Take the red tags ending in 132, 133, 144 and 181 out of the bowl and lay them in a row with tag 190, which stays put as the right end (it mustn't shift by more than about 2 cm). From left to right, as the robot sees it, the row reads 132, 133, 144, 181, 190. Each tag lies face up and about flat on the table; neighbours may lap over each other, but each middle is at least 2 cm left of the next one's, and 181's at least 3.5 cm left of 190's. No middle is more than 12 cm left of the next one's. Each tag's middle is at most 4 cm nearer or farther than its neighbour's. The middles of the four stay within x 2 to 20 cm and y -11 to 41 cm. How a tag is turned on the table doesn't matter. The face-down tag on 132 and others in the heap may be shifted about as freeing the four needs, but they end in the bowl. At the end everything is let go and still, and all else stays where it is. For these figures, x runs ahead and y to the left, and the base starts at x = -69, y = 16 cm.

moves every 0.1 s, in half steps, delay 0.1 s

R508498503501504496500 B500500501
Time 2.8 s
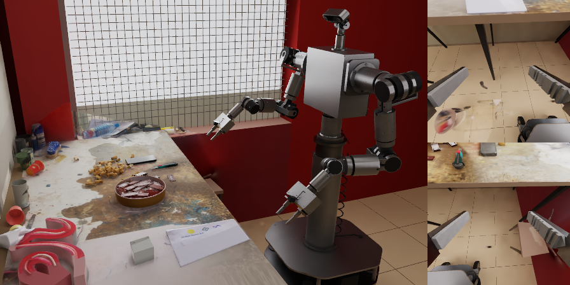C520 R493699815429568480471497596078e602664856 L568716612429566477470500595078e685667644 E500541

R511496506503508492500
R527492509504516480500e471492499
R541488511505524472500e457488490
R551484519506532464500
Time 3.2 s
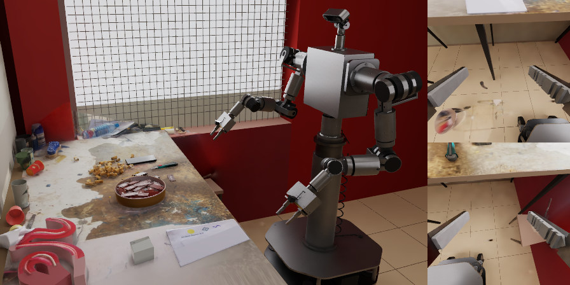C520 R499699817437577491482497598078e598662853 L568716612429566477470500595078e685667644 E500541

R561480518504538457500
R566478516500538456500
R569478514496538454500
R569478514492540455500
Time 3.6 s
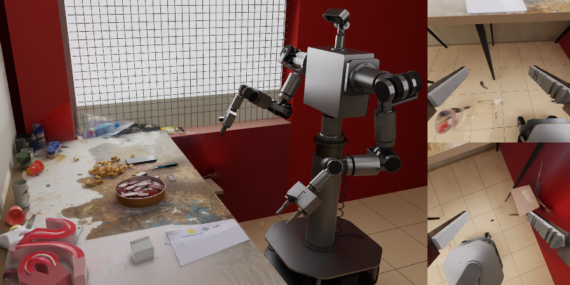C520 R514695821466594505511498599078e588659843 L568716612429566477470500595078e685667644 E500541

R567478514489540456500
R558480511489534463500e458476486
R548482507489528469500e439470587
R531488508492518479500
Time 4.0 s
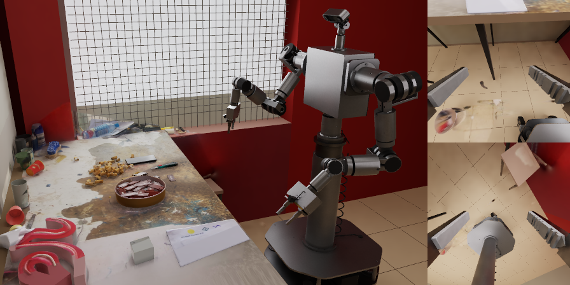C520 R526691822493600502537501593078e579654841 L569716612429566477469500595078e685667644 E500541

R525494515495508484500e466476577
R509496505498504493500
hold
hold
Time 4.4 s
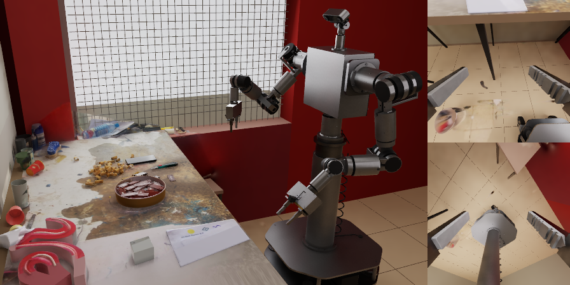C520 R529690824500600501540499591078e573651853 L569716612429566477469500595078e685667645 E500541

hold
B505499504
B510498509
B514497513
B518496515
B519495516
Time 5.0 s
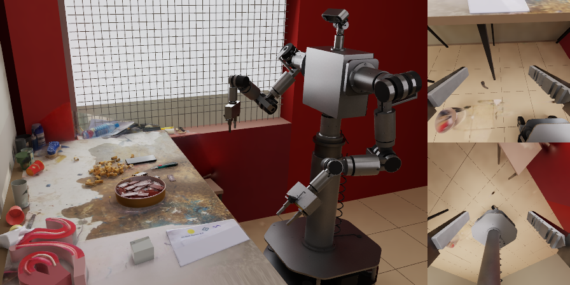C520 R525690822500600501539499592078e569650851 L569716610429566476468500595078e684667645 E500541

B519495516
B519495516
B519495517
B519495517
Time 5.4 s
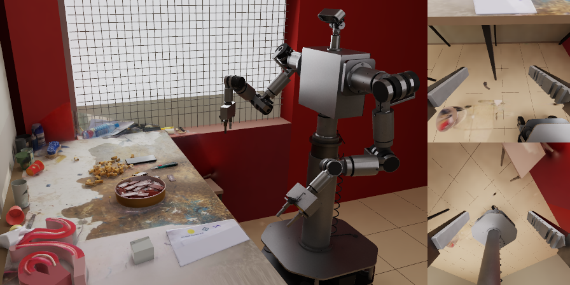C520 R518690817500600501536499593078e561650848 L568716607430566474465500594078e683667645 E500541

B520495517
B520495517
B520495517
B519495517
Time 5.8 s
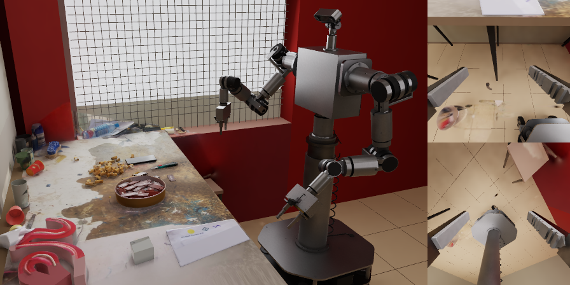C520 R511690812500600501533499594078e554650844 L568716604431566472462500593078e681667645 E500541

B519495517
B519495517
B519495517
B519495517
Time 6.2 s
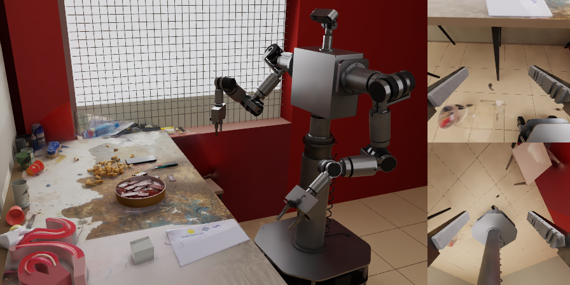C520 R505690807500600501530499595078e546650840 L568716600432566469459500591078e680667645 E500541

B519495517
B519495516
B519495516
B519495517
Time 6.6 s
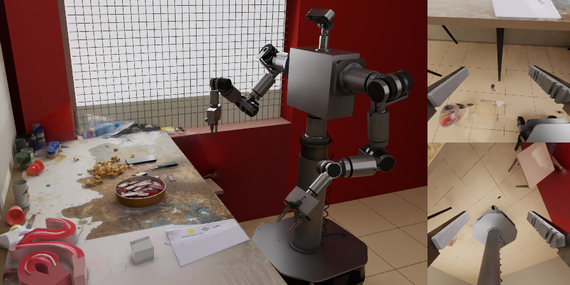C520 R498690802500600501527499596078e538650836 L568716597433566467456500590078e678667646 E500541

B519495517
B519495517
B519495517
B519495517
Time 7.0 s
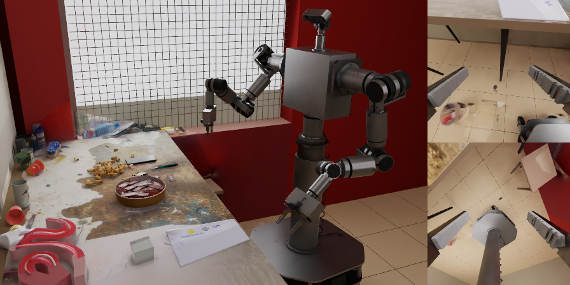C520 R492690796500600501524499597078e531650832 L568716594434566465453500589078e677667646 E500541

B519495517
B520495517
B520495517
B520495517
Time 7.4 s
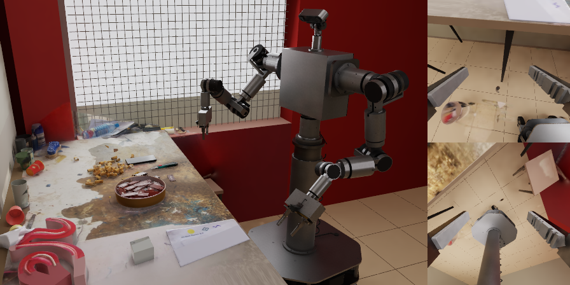C520 R486690790500600501521499598078e524650827 L568716590435566463451500587078e675667646 E500541

B519495517
B519495516
B519495516
B519495517
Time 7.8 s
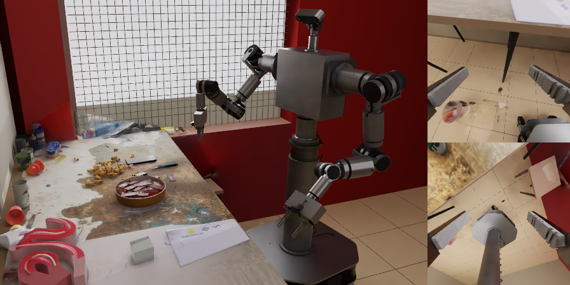C520 R480690784500600501518499598078e516650822 L568716587436566461448500585078e673667646 E500541

B519495517
B519495517
B519495517
B519495517
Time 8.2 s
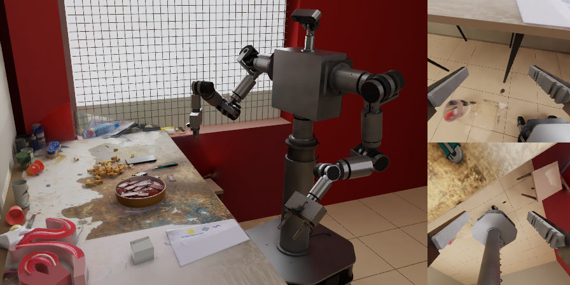C520 R474690778500600501515499599078e509650818 L568716584437566459445500584078e672667646 E500541

B519495517
B519495517
B519495517
B519496517
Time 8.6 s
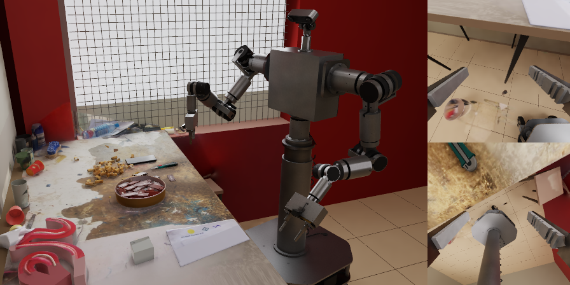C520 R468690772500600501512499599078e502650813 L569716581439566457443500582078e670667646 E500541

B519496517
B519496516
B520497517
B520497517
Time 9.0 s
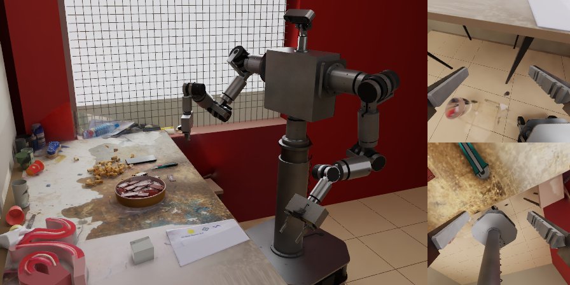C520 R463690766500600501509499600078e496650807 L569716578440566455440500580078e669667647 E500541

B520497517
B520497517
B520497517
B520497517
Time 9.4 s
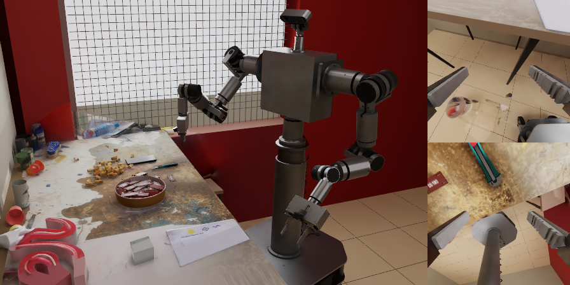C520 R457690759500600501506499600078e489650802 L570716575442566453438500578078e667667646 E500541

B519497517
B519497517
B519497517
B520497517
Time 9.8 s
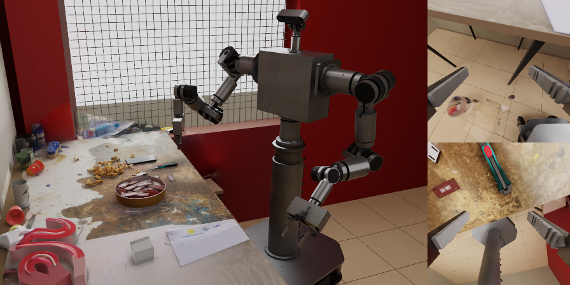C520 R453690752500600501502499600078e483650796 L571716572443566452435500576078e666667646 E500541

B520496517
B520496517
B520496517
B520497516
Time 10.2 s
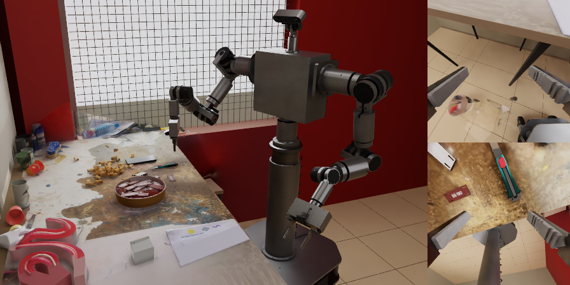C520 R448690746500600501499499600078e476650790 L572716569445566450433500574078e664667646 E500541

B520497516
B520497516
B519497517
B519497517
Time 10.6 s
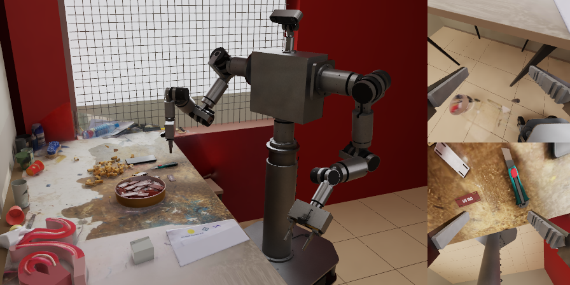C520 R443690739500600501496499600078e470650784 L572716566446566448431500572078e662667646 E500541

B519497517
B520497517
B520497517
B520496517
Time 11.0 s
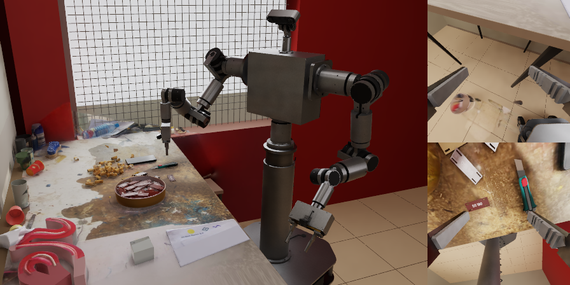C520 R439690731500600501493499600078e465650777 L574716563448566446428500570078e661667646 E500541

B520496517
B520496517
B520497517
B520497517
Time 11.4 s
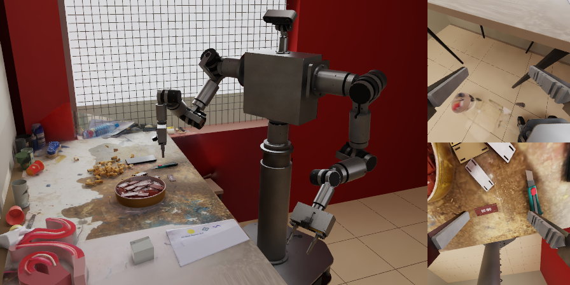C520 R435690724500600501490499599078e459650771 L575716560450566445426500567078e659667645 E500541

B520497517
B519497517
B519497517
B519497517
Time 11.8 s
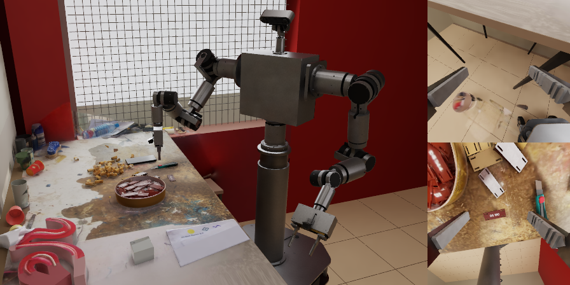C520 R431690716500600501487499599078e454650764 L576716557451566443424500565078e658667645 E500541

B520496517
B520496516
B520496516
B520496517
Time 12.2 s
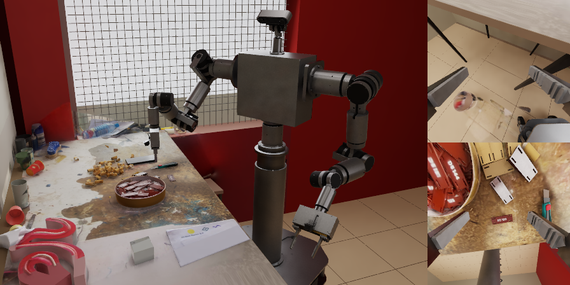C520 R427690709500600501484499599078e449650757 L577716554453566442422500563078e656667645 E500541

B520497517
B520497517
B520497517
B520497517
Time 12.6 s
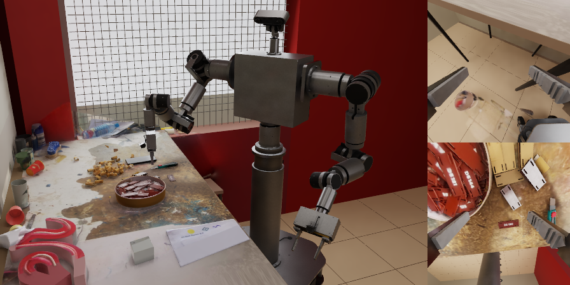C520 R424690701500600501481499598078e444650750 L579716551455566440420500560078e655667644 E500541

B520496517
B520496517
B519496517
B519496517
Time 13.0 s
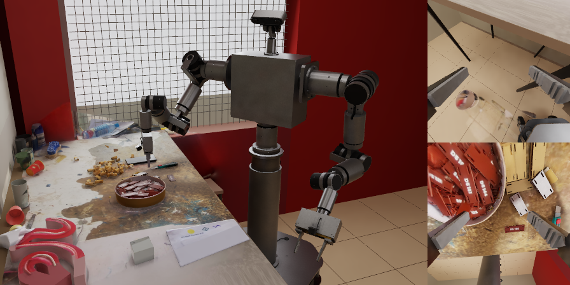C520 R420690693500600501477499597078e439650743 L580716548457566439418500558078e653667644 E500541

B519497517
B520497517
B520497517
B520497517
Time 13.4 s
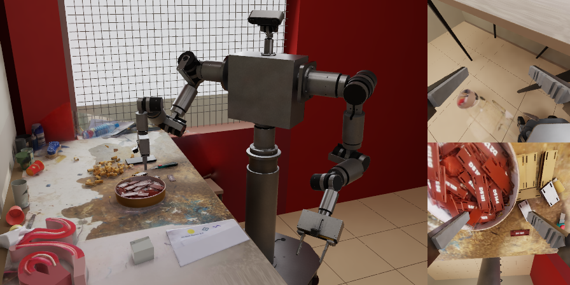C520 R418690685500600501474499597078e434650736 L582716545459566438416500555078e652667643 E500541

B520496516
B520496516
B520496517
B520496517
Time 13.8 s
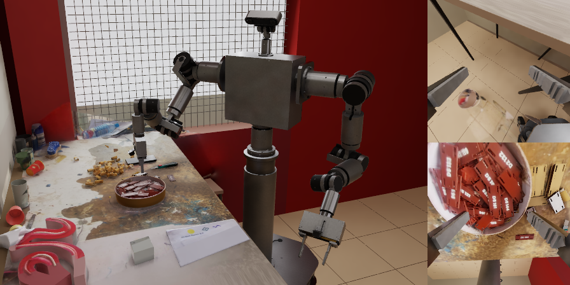C520 R415690678500600501471499596078e430650728 L583716542461566436415500552078e650667643 E500541

B520496517
B520497517
B520497517
B515498512
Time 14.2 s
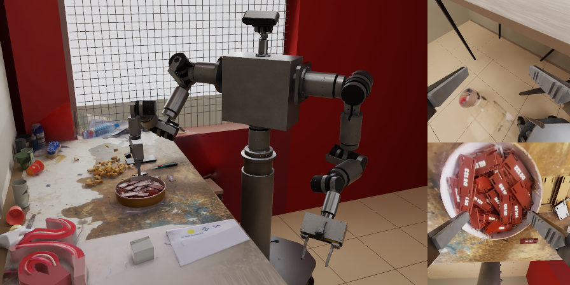C520 R412690669500600501468499595078e426650721 L585716540463566435413500550078e649667642 E500541

B510498508
B505499505
hold
hold
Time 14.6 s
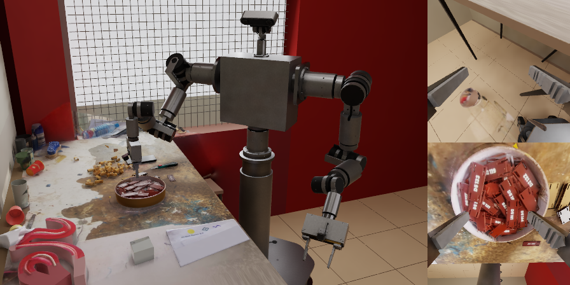C520 R412690666500600501467499594078e424650717 L586716539464566435412500548078e648667642 E500541

hold
hold
hold
R496502505498492501460
R490504507498484501460
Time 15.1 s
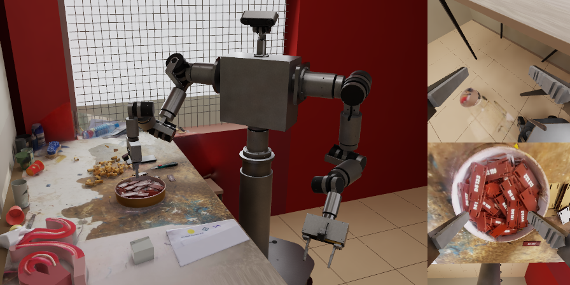C520 R411690666499600500465500594058e423650719 L586716539464566434412500548078e648667642 E500541

R479508516497470504476
R470512521495456507492e451490556
R460518531494440510500e436484580
R451520540494426510500
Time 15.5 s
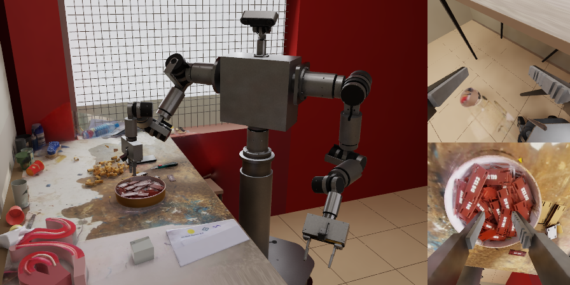C520 R405692669496600496435500576036e416649728 L587716539464566434412500548078e649667642 E500541

R454520536492432506500
R458518532491442505500
R472528524493460504500
R485540515496476502500e479482550
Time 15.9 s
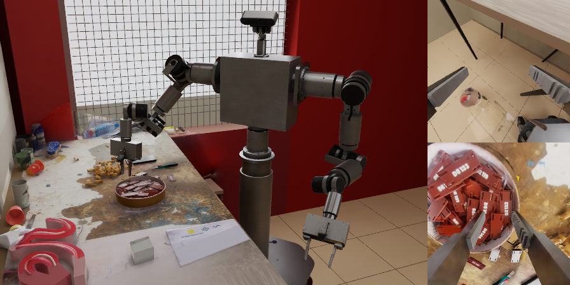C520 R397697676495599488409500541035e409646742 L587716539464566434412500548078e649667642 E500541

R494538506498490501500e482482530
R497530504
R500514500
hold
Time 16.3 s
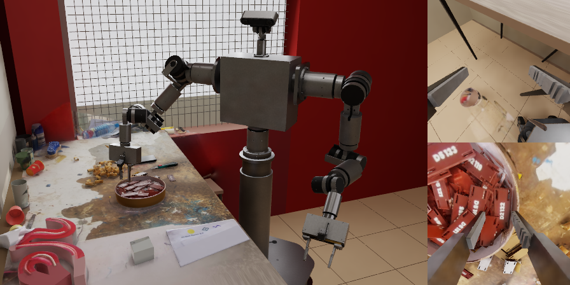C520 R396703677495599487407500537035e407644748 L586716539464566434412500548078e648667642 E500541

hold
hold
R496512502500500500483
R492522502500500500483
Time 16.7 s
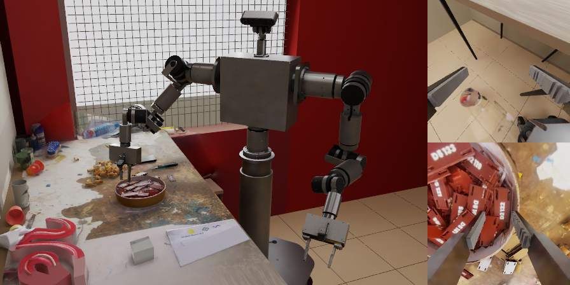C520 R396704677495599487407500537024e407644748 L586716539464566434412500548078e648667642 E500541

R491524500500500500494
R493524499e485484506
R496522497e481480503
R496516500
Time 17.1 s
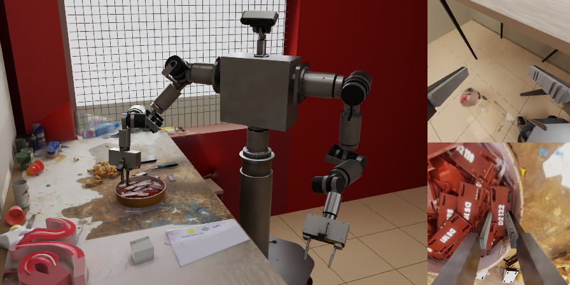C520 R395709677495599487407500537019e406644749 L586716539464566434412500548078e648667642 E500541

R501508497
hold
R504500498e486484499
R504500500e482482501
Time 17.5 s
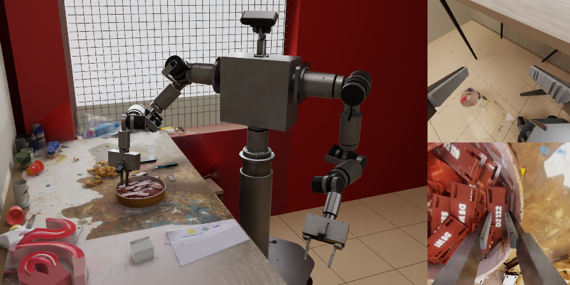C520 R395710676495599487407500537019e405642750 L586716539464566434412500548078e648667642 E500541

R504500500
R504500498
R500492500
R496482500
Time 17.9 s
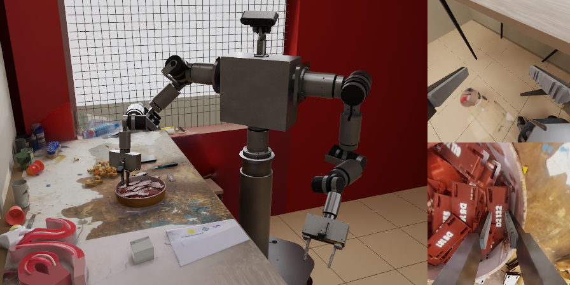C520 R396710676495599487407500537019e403640750 L586716539464566434412500548078e648667642 E500541

R496476502500500500516e481478499
R497474504500500500516e479474502
R499492503
R503508501
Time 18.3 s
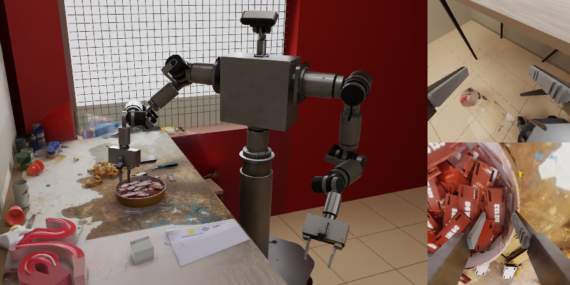C520 R395705677495599487407500537035e401637750 L586716539464566434412500548078e648667642 E500541

R502516499
R501520497
R499514498
R500504500e495494498
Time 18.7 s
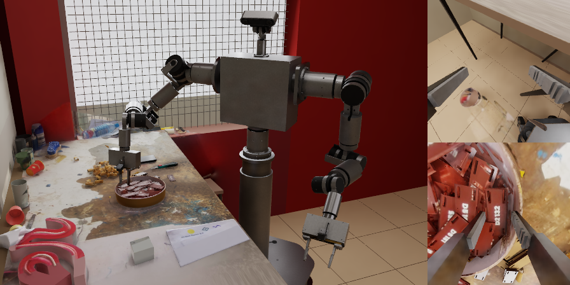C520 R395708676495599487407500537035e401637750 L586716539464566434412500548078e648667642 E500541

Re495492498
hold
hold
hold
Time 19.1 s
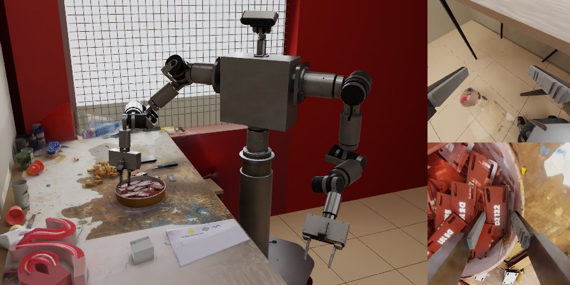C520 R396709677495599487407500537035e401637750 L586716539464566434412500548078e648667642 E500541

R499500498500498500500
R500498496500496500500
R500500496
R500506496500496500500
R499510498
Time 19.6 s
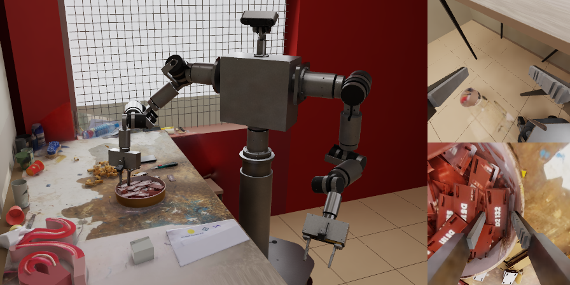C520 R395709676495599487406500535035e400637750 L586716539464566434412500548078e648667642 E500541

R500510500e490488498
R501506502e490488498
hold
hold
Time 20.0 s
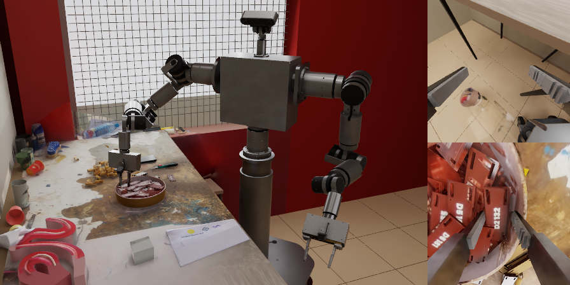C520 R395711676496599487406500534035e400636750 L586716539464566434412500548078e648667642 E500541

hold
R499500498500500500487
R500500500500500500487
R500500500500500500493
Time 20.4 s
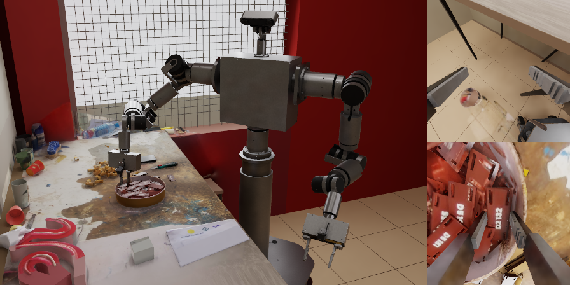C520 R395710676496599487406500534029e400635750 L586716539464566434412500548078e648667642 E500541

R498502501500500500493
R500500500500500500493
R500496500495500503490
R500494500488500504490
R501492502481500508504
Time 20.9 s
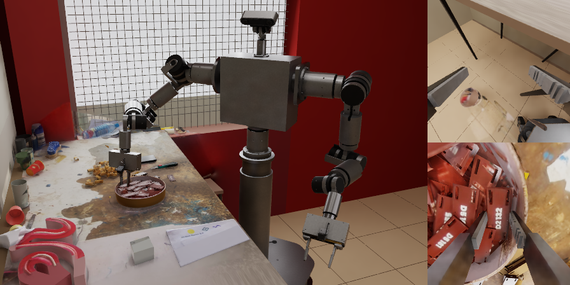C520 R396710675494598483406500534028e400635753 L587716539464566434412500548078e649667642 E500541

R503490501476500510500
R502488495481500508490
R498484488488500504490
R497478477496500500504
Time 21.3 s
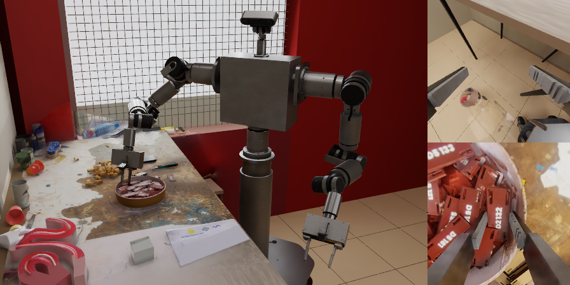C520 R396707674489595470406500534028e401635759 L586716539464566434412500548078e648667642 E500541

R497476474504500498500
R499470482513500495490
R501466493523500492490
R500472496520500494504
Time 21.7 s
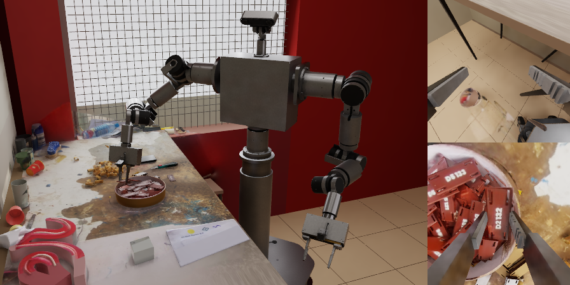C520 R395701671492597479406500535028e399634752 L586716539464566435412500548078e648667642 E500541

R500480496513500495500
R502492499506500499490e491486482
Re494490497
R498500501500500500504
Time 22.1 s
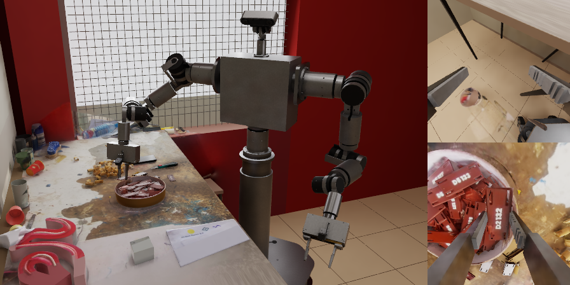C520 R396698670494599485406499534028e397632745 L587716539464566434412500548078e649667642 E500541

hold
R500500500500500500490
hold
R500500500500500500504
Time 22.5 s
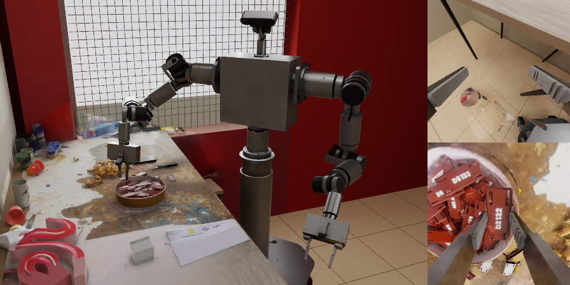C520 R396698670494599485406500534028e397632745 L587716539464566434412500548078e649667642 E500541

R511500499502504499500
R521500498502506499490
R545502492504514498490
R569504488505524497504
